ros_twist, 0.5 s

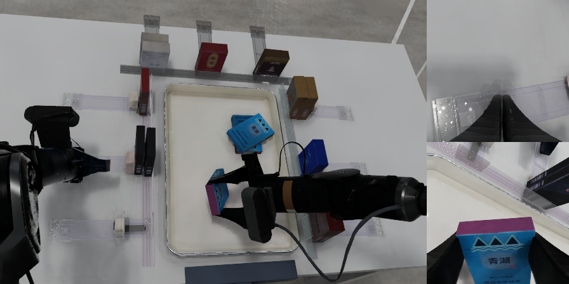R 215 31 82, 23 70 -67, 82 24 52, 51. L 310 266 17, 45 -31 -84, -16 -95 27, 0. Camera -8 199 719, 45 -23 -87, -9 -97 21

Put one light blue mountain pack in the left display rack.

right_twist: {linear: {x: -0.029, y: 0.018, z: 0.031}, angular: {x: 0.32, y: 0.62, z: -0.19}}
right_gripper: {position: 0.046}
left_twist: {linear: {x: 0.001, y: 0.000, z: 0.001}, angular: {x: 0.00, y: 0.00, z: 0.00}}
left_gripper: {position: 0.000}
